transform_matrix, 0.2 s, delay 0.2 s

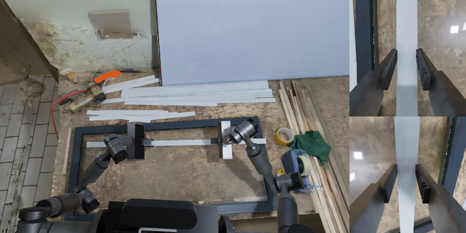R 457 -227 66, 32 4 -95, 95 7 32, 24. L 433 100 63, 31 -41 -86, -95 -7 -31, 24. Camera -10 -31 1221, 46 2 -89, 5 -100 0
right matrix: -0.080 0.945 0.317 0.457 0.997 0.072 0.039 -0.227 0.014 0.319 -0.948 0.066; gripper: 0.024
left matrix: -0.063 -0.949 0.308 0.433 -0.910 -0.072 -0.408 0.100 0.409 -0.306 -0.860 0.063; gripper: 0.024

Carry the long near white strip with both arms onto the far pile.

right matrix: -0.082 0.932 0.352 0.481 0.996 0.071 0.044 -0.230 0.016 0.355 -0.935 0.066; gripper: 0.000
left matrix: -0.076 -0.937 0.340 0.457 -0.914 -0.071 -0.399 0.098 0.398 -0.342 -0.851 0.062; gripper: 0.000
